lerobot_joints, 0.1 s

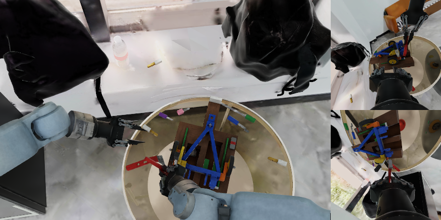R joints -125 -68 95 130 -76 33 -31, 344 118 255, 37 49 -79, -93 14 -34, 10. L joints -33 0 79 -112 -39 -6 38, 422 216 232, 37 -71 -60, -91 -16 -37, 35. Camera 129 17 1232, 37 15 -92, 39 -92 0
{"right_j1.pos": -124.6, "right_j2.pos": -67.9, "right_j3.pos": 94.5, "right_j4.pos": 129.9, "right_j5.pos": -75.9, "right_j6.pos": 33.1, "right_j7.pos": -30.6, "right_grip.pos": 10, "left_j1.pos": -32.8, "left_j2.pos": 0.0, "left_j3.pos": 78.6, "left_j4.pos": -112.1, "left_j5.pos": -38.5, "left_j6.pos": -5.8, "left_j7.pos": 38.4, "left_grip.pos": 34}

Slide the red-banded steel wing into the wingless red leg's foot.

{"right_j1.pos": -116.4, "right_j2.pos": -67.7, "right_j3.pos": 89.9, "right_j4.pos": 130.2, "right_j5.pos": -82.8, "right_j6.pos": 31.7, "right_j7.pos": -23.1, "right_grip.pos": 0, "left_j1.pos": -33.7, "left_j2.pos": -3.1, "left_j3.pos": 77.7, "left_j4.pos": -108.6, "left_j5.pos": -45.9, "left_j6.pos": -2.1, "left_j7.pos": 44.1, "left_grip.pos": 33}
